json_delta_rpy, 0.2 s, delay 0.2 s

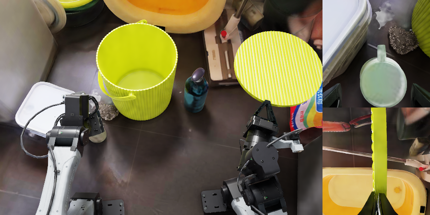R 198 -296 321, 90 -44 2, 1 -2 -100, 5. L 259 225 170, 51 10 -85, 17 -99 -1, 70. Camera -102 19 1032, 41 -4 -91, -10 -100 0

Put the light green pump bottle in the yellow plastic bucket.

{"right": {"grip": 0.00}, "left": {"position": {"x": 0.2, "y": -0.1, "z": 0.1}, "rotation": {"roll": 0.1, "pitch": -0.2, "yaw": -0.1}, "grip": 0.72}}
